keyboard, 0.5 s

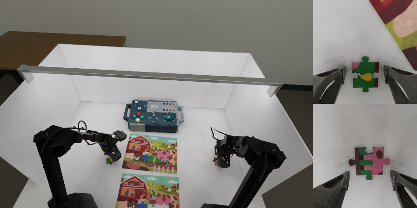R 369 908 405, 0 100 0, -9 0 -100, 60. L -236 919 424, 1 100 1, 74 0 -68, 60. Camera 935, 1 74 68, 100 -2 0

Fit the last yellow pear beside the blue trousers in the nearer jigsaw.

L> f1 s1 k1 x27
